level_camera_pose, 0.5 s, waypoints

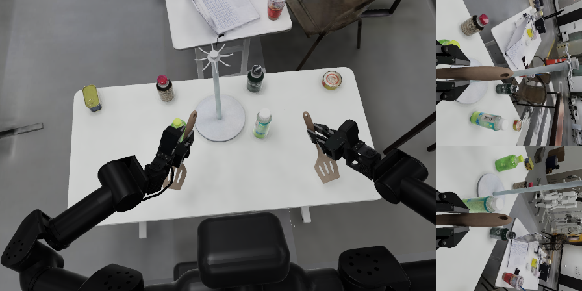R 301 1029 437, -58 46 68, 74 -5 67, 21. L -113 989 414, 35 47 81, 89 11 -45, 23. Camera 1269, -1 94 35, 100 1 0
R575757359442546568574495567021 L472747354535547581589511455023

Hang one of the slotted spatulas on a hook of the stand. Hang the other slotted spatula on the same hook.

R565744361441503581581502559000 L501742370525504597597501474000
